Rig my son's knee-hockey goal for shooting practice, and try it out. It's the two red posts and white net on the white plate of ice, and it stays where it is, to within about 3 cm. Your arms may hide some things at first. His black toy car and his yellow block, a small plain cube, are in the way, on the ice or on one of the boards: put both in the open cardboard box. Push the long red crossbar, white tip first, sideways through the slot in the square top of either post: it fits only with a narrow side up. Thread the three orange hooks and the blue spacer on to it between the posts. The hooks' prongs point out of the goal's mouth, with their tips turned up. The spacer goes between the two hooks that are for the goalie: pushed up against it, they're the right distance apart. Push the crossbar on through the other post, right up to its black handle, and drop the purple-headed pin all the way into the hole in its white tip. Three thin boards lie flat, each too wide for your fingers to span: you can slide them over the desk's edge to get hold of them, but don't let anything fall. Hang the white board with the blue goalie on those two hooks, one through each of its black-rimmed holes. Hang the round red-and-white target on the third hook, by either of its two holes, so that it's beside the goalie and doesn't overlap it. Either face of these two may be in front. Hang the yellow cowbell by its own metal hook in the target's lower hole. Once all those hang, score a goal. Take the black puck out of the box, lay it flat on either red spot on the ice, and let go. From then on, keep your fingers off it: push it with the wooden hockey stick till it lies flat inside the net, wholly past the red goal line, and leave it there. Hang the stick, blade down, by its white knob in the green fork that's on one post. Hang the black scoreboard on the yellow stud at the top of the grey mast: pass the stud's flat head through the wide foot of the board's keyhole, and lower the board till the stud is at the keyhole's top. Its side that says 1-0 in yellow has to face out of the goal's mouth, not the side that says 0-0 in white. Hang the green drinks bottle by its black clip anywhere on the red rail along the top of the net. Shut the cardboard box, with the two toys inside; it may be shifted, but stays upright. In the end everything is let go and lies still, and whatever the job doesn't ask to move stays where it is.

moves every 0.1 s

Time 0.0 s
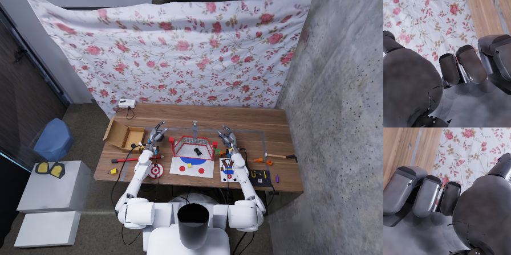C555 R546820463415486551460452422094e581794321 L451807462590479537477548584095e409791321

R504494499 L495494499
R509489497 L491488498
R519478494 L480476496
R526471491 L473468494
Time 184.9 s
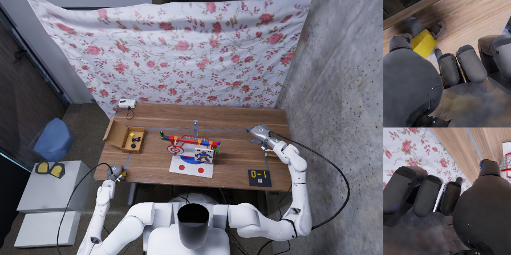C555 R586776424488590541526543414042e618763296 L373851390494600508458491590048e387767264

L500507501500500500460
L499502501500500500460
L499499501500500500475
L499499501500500500475
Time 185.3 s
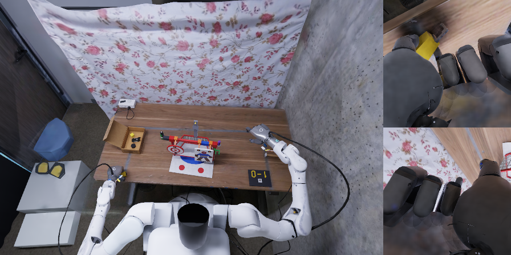C555 R586776424488590541526543414042e618763296 L373852390495600507457491590028e387768265

L500500501500500500475
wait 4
L500491500
L500483500
L504469502502502503490
L508462501502502506490
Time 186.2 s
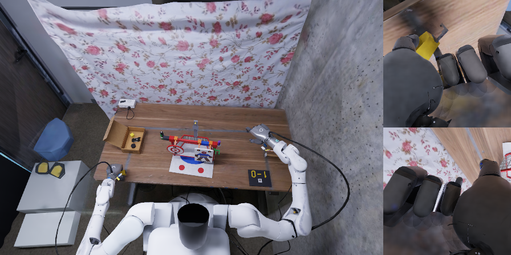C555 R586776424488590541526543414042e618763296 L374844390492599508458489590028e387766263

L526466503506506516490
L541474505510510524490
L559486502511514524490
L559492500511514523490
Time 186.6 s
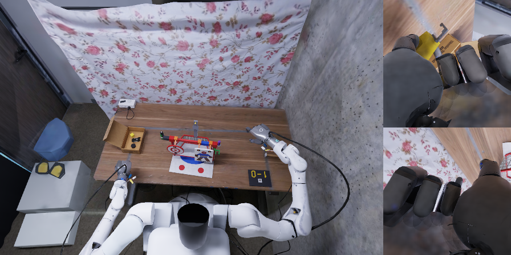C555 R586776424488590541526543414042e618763296 L387832393461588527480464591028e389765258

L558498499510516522490
L557500500510517522490
L555501502511518521490
L553503503512519520490
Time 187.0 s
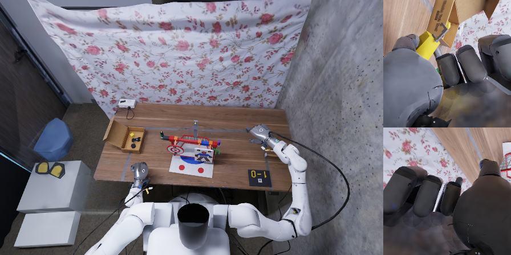C555 R586776424488590541526543414042e618763296 L409830394445565552517447583028e392769258

L549505504511519520490
L548506505511520520490
L546505507511521519490
L544505508511521519490
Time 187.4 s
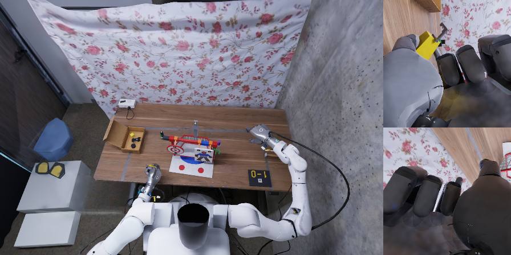C555 R586776424488590541526543414042e618763296 L426832395448541574551445566028e394774261

L541503510511522519490
L540503512511522519490
L538501514510523519490
L537501516510523519490e489505535
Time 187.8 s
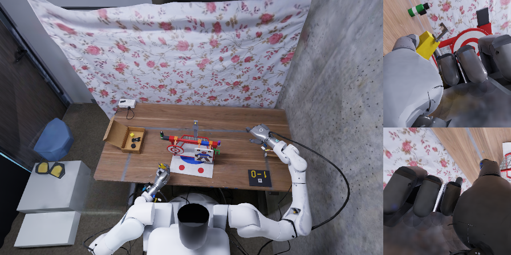C555 R586776424488590541526543414042e618763296 L445833399471514595585458532029e392778272

L535499518510524519490
L534499519509525519490
L531496522509524518490
L528495524508524517490
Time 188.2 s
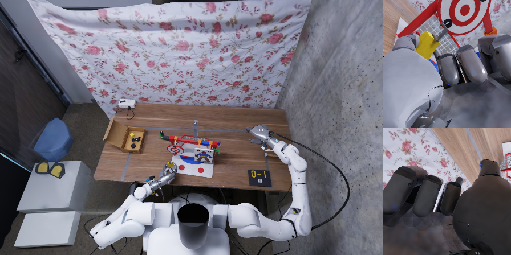C555 R586776424488590541526543414042e618763296 L460835404505499600598480495029e389779287

L523494525507520514490
L518492527506515512490
L511494522504508506490e496497531
L505494518502503502490e496496522
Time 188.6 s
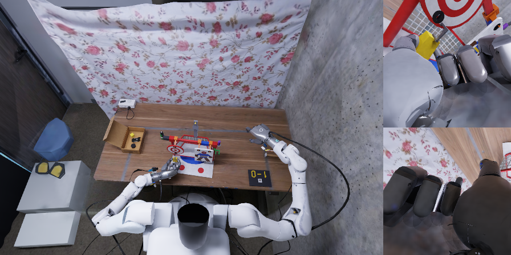C555 R586776424488590541526543414042e618763296 L466833412522495597597493477029e388779299

L501498509
L501498503
hold
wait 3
L502499502502499497490
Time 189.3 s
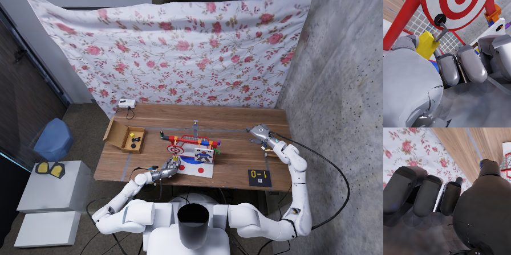C555 R586776424488590541526543414042e618763296 L466833414523494597597494477029e387779302

L504498505503498495490
L503501504501498497490
L502500502
Le497497503
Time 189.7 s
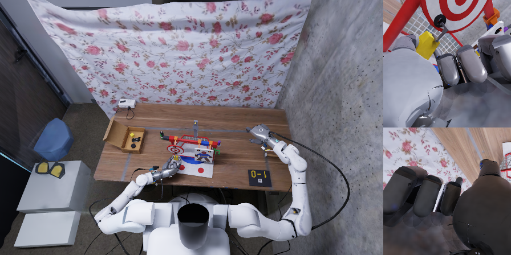C555 R586776424488590541526543414042e618763296 L467833415521492597597491478029e389781302

Le497497503
hold
hold
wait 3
L500500503
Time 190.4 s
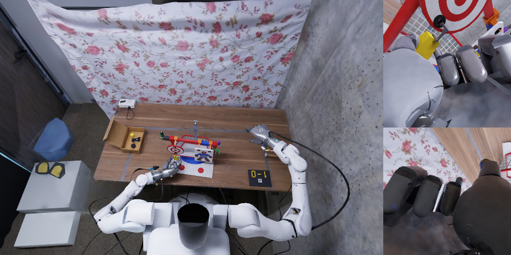C555 R586776424488590541526543414042e618763296 L467832415521492597597491478029e389780303

L499499506500501501490
L499499508
L499500508
L500501508e498497510
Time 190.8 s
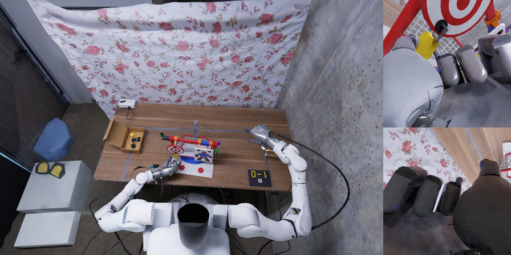C555 R586776424488590541526543414042e618763296 L467832418522492597597491477029e389780305

L501501508e498496511
L500500505
L499499503
hold
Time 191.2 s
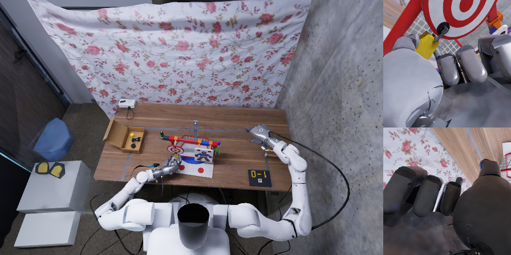C555 R586776424488590541526543414042e618763296 L468832419522492597597491477029e389780307

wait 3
L499504501500501500490
L499507502501502499490
L499507502
L501504501
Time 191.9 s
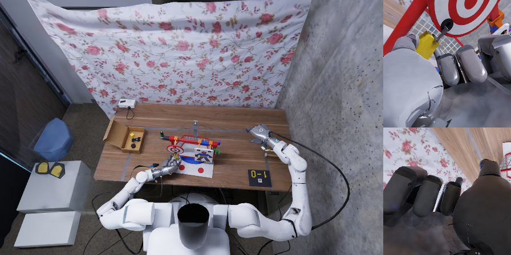C555 R586776424488590541526543414042e618763296 L467834420524491597597491476029e390781309

L501501500
hold
hold
L501501500501501500522
L501501500501501500522
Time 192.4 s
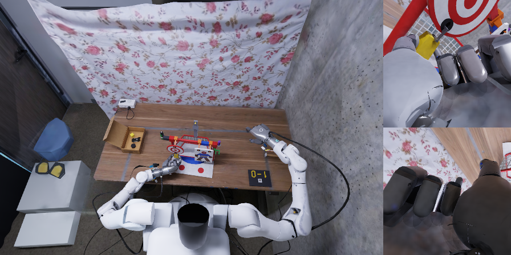C555 R586776424488590541526543414042e618763296 L467834420524490597596491475035e391782309

L500501500500500500519
hold
hold
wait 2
L498500491
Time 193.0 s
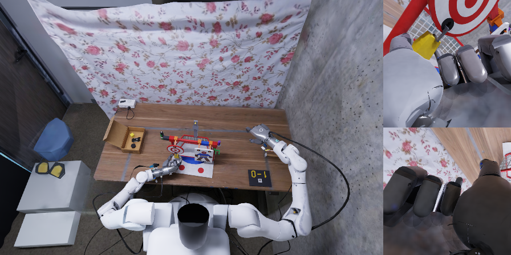C555 R586776424488590541526543414042e618763296 L467834419524490597596491475044e390781308

L496501481
L486501474500496498500
L476500471500492496500
L459496480501484491500
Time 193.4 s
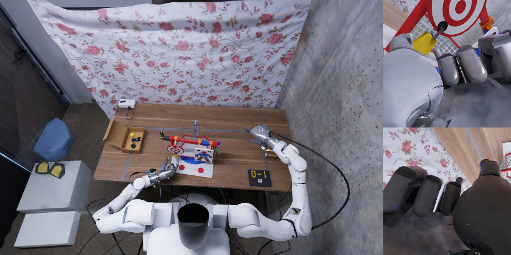C555 R586776424488590541526543414042e618763296 L460831412514487598598486484044e387779301

L447493489501478487500e496496474
L441493497501474484500e502501476
L442493500501473483500
L444493505499472482505
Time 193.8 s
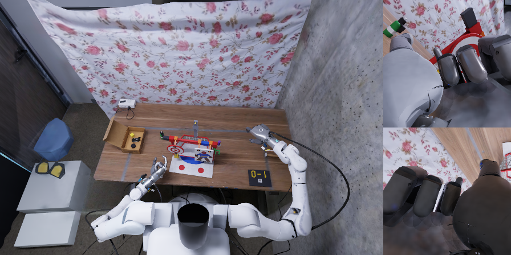C555 R586776424488590541526543414042e618763296 L439827412479485597593466515044e388779292

L447492508499472481505
L451490511499473480500
L452490514498474479500
L455489517498474479500
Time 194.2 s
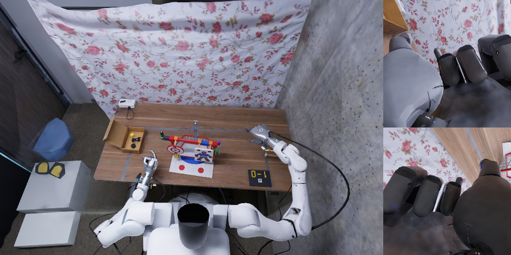C555 R586776424488590541526543414042e618763296 L414823418437502578563443553048e393783287

L457488520497475478500
L462490523496476477500
L463488525496476477500
L467490527496477477505
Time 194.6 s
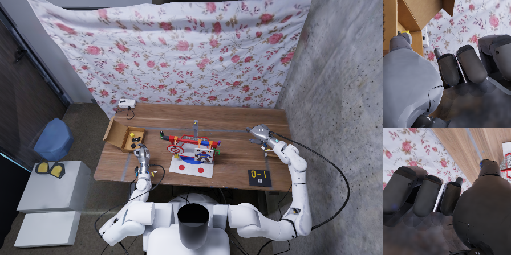C555 R586776424488590541526543414042e618763296 L396823427419532549519435574049e397788290

L470491529495478476505
L474494530494480475500
L477494531494481475500
L481498530493482475500
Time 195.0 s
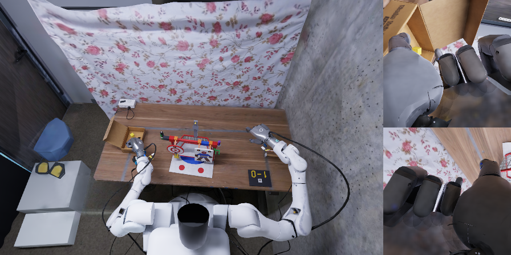C555 R586776424488590541526543414042e618763296 L385825436426564519475447581052e403791303

L483502531492482474500
L488507529491484474505
L492509528491487474505
L498511523493490477500
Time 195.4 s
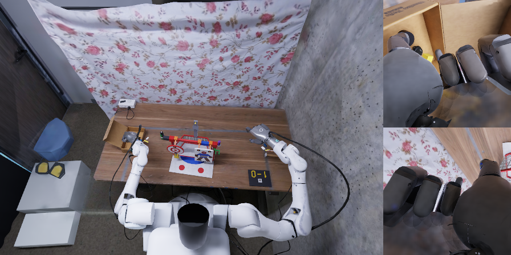C555 R586776424488590541526543414042e618763296 L382832445452588493443476579056e408791321

L501513518493491480500
L504511512495495486500
L503505509498497492500
L502501505499499496500
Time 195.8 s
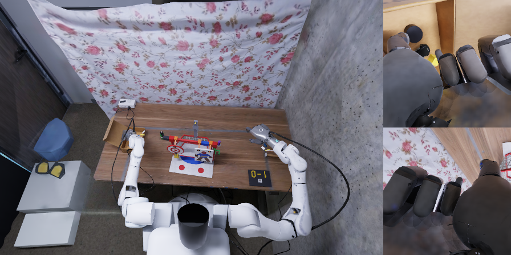C555 R586776424488590541526543414042e618763296 L382837448469594484435491576056e411788331

L502501502
L501499502
hold
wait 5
L500506500
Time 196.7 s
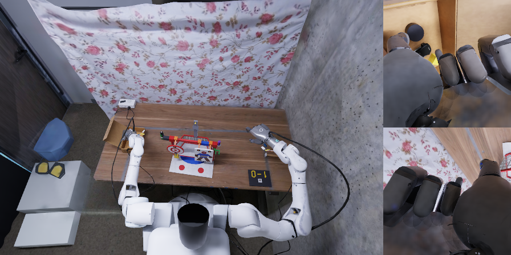C555 R586776424488590541526543414042e618763296 L383837449470594484435492576056e411788332

L500512501
L500521500
L500527500
L499525499
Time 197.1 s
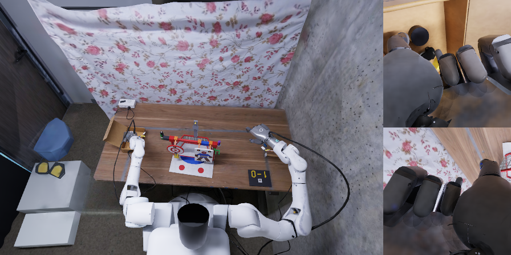C555 R586776424488590541526543414042e618763296 L382845449470594484435492576056e413789332

L498521497
L497515498500499501492
L497513497500499501492
L499508498500500500460
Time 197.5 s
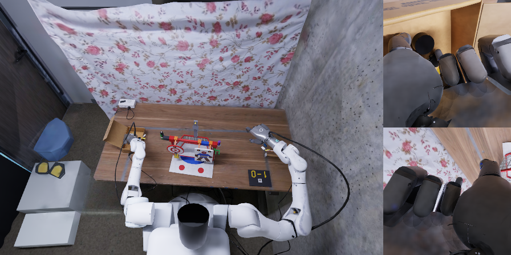C555 R586776424488590541526543414042e618763296 L381850449469594484435492575042e414789332

L500503499500500500460
L500501499500500500471
L500501499500500500471
L500501499500500500471
